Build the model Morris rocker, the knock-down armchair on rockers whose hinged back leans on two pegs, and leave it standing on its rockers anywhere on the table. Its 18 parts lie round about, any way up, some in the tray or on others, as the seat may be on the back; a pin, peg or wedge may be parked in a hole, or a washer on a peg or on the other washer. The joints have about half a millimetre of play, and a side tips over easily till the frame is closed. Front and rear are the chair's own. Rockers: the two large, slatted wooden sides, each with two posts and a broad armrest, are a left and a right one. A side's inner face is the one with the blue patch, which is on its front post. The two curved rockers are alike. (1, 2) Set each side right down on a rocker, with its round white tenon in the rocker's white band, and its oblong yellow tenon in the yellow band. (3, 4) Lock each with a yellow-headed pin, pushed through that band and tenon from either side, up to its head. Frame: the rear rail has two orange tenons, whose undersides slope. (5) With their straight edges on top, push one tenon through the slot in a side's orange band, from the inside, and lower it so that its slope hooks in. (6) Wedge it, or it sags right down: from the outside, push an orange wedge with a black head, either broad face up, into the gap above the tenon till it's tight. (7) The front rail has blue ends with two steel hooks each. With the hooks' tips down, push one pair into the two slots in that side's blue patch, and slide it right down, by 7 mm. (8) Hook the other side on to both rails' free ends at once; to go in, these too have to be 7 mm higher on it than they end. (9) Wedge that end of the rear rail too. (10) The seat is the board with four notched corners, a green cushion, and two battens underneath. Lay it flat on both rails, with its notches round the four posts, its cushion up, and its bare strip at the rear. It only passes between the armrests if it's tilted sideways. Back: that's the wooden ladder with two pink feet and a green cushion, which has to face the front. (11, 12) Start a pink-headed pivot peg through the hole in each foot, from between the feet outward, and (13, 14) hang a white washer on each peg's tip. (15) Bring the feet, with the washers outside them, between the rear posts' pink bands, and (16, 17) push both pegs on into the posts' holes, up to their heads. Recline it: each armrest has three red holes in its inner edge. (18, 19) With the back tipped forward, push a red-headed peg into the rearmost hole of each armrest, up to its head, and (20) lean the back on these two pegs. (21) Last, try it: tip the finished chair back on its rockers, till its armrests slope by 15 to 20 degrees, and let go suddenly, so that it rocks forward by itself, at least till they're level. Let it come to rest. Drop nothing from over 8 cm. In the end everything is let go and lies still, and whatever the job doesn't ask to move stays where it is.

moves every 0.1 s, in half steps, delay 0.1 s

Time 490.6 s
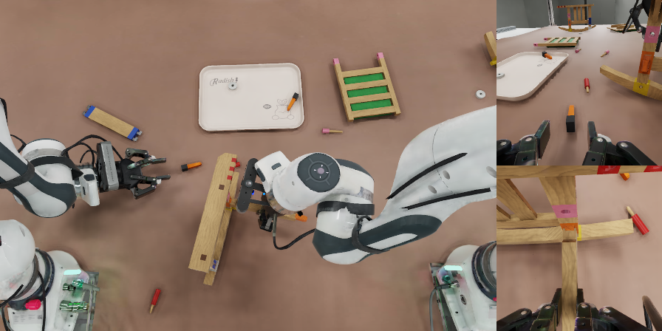C570 R503743308475597507524499597017e597599284 L440749338589536526527504404043e363607319

L496522504488494500500
L502516504492494498500
L506514504494496496500
L512512500494498496500
L514512500
